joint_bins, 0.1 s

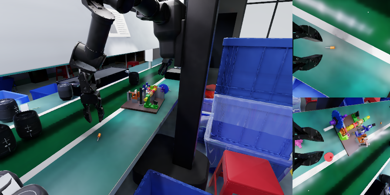R joints 17 -112 60 -125 -35 -20 -4, 147 -310 192, 24 52 -82, 91 -42 0, 30. L joints -10 99 -62 -105 29 20 -29, 191 544 126, -2 -4 -100, -89 -46 4, 43. Camera -341 1039 533, 40 -83 -38, -90 -43 0

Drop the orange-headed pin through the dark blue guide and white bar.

128 128 128 128 128 128 128 76 128 120 128 136 123 129 128 105
